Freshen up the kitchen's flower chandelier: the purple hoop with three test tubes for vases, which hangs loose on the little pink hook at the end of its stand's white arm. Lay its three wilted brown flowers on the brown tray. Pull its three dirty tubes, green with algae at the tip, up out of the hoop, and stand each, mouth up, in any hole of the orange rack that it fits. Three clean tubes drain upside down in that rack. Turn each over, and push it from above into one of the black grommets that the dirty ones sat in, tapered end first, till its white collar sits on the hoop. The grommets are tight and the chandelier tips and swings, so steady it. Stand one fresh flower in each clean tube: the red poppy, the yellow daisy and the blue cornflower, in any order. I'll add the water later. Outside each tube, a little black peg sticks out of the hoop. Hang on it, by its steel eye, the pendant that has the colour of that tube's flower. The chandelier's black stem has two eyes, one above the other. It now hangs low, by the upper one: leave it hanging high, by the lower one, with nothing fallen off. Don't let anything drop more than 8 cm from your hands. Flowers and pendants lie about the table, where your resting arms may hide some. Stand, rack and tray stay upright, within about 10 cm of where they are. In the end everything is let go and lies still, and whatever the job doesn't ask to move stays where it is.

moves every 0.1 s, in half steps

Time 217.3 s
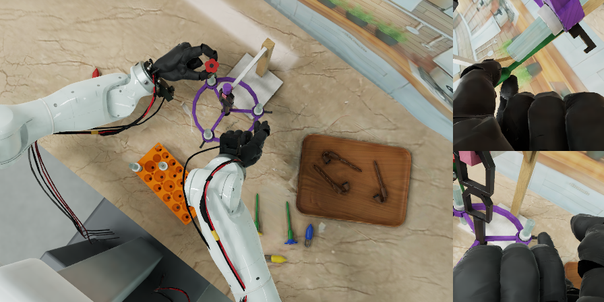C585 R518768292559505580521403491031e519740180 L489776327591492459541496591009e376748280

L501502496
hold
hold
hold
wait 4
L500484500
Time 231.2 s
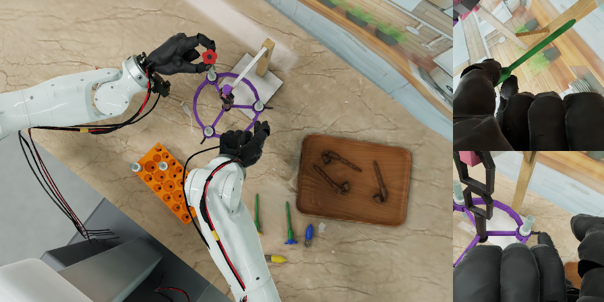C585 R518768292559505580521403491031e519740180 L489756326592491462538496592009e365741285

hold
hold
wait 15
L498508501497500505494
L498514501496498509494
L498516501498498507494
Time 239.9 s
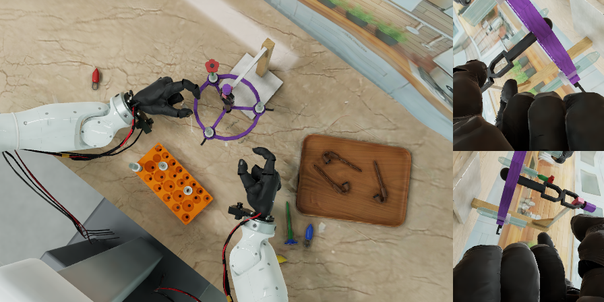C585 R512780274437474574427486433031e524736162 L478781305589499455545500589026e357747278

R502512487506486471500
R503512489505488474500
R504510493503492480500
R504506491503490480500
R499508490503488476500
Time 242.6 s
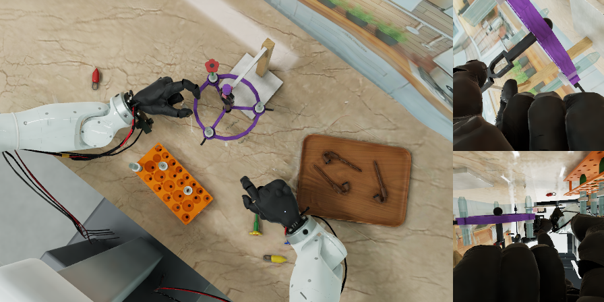C585 R511793255422559524513551415031e527730170 L478781305589499455545500589026e357747278

R508508483508482469500
R505506482508482469500
R505506482508480471500
R503506480508480471500
R505508482508480471496
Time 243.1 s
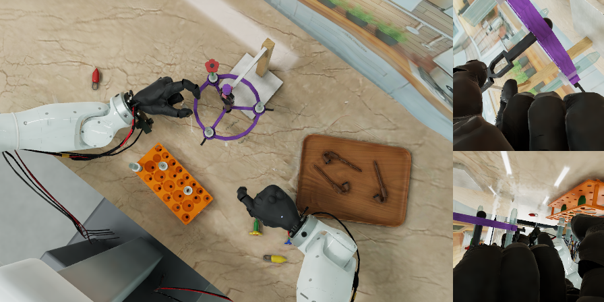C585 R512797250438577515542549423031e529725170 L478781305589499455545500589026e357747278

R505508480507478473500
R505506480507478473500
R505506480509478472500e507482488
R507506479509478472500e507484488
R507504481509478474500
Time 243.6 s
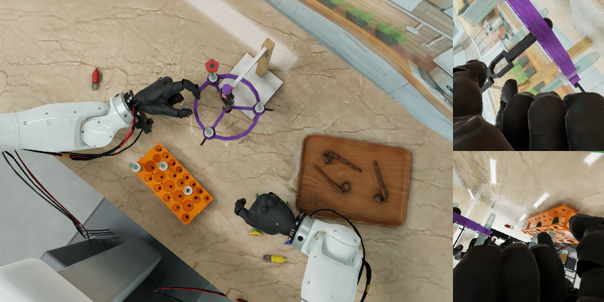C585 R513800244458590510568539438029e531721169 L478781305589499455545500589026e357747278

R507504479509476474500
R506506477509474474500
R508508477507474475500
R508508477508474477500
R510508476508472477500
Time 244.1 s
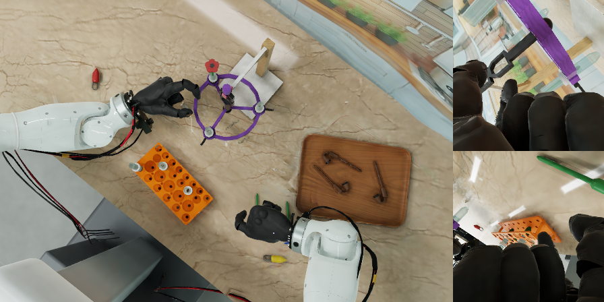C585 R515803237477597509588524460029e532716169 L478781305589499455545500589026e357747278

R510508476507472479500
R510508476507472481500
R510510476507470481500
R504504486503482489500e503480510
R504506493502486491500e502482514
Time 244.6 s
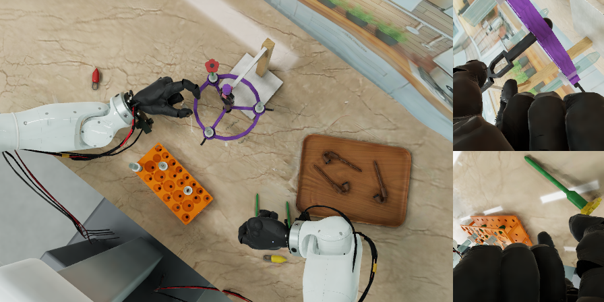C585 R517805232490599510598512482029e533712170 L478781305589499455545500589026e357747278

R507512490503482489500
R506512492505482488500
R503508495504488493500
R499508498503492495500
R500512500502492493500
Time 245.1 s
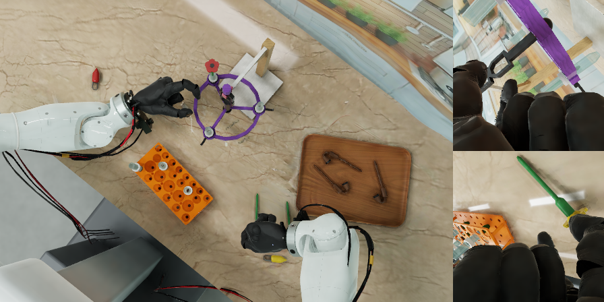C585 R519809230497599512600504494029e533711172 L478781305589499455545500589026e357747278

R498512501502492493500e500488515
R498512501504490493500e501488516
R501508498503492495500
hold
hold
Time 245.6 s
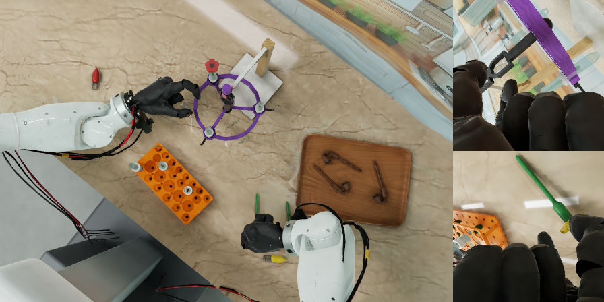C585 R518811230500599514600500499029e533710174 L478781305589499455545500589026e357747278

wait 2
R499514502500504500500
R499526504500506500500
R497530503500506500500
R497520505
R497514505
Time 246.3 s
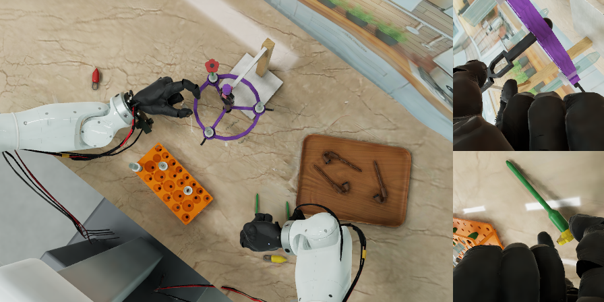C585 R518816231500599514600500495029e532713176 L478781305589499455545500589026e357747278

R499514504
R499516504
R499516504
R499514504e496502516
R501512504e498498515
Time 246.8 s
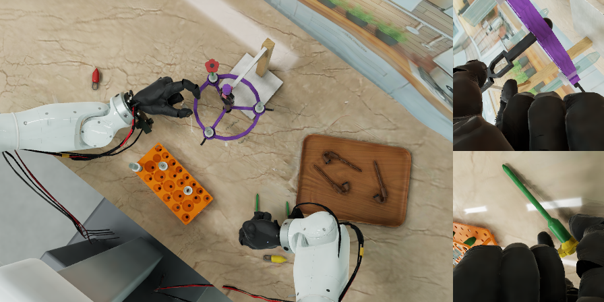C585 R518819231500599514600501495029e531715178 L478781305589499455545500589026e357747278

R504508499
hold
hold
hold
R501500502500502500472
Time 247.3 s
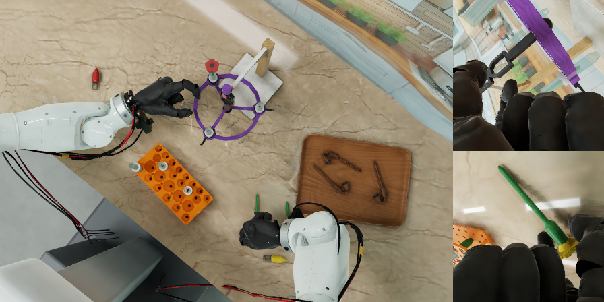C585 R518820231500599514600501495019e531715179 L478781305589499455545500589026e357747278

R501500502500502500472
R500500500500502500494
R500500500500500500494
R499498498500500500494
hold
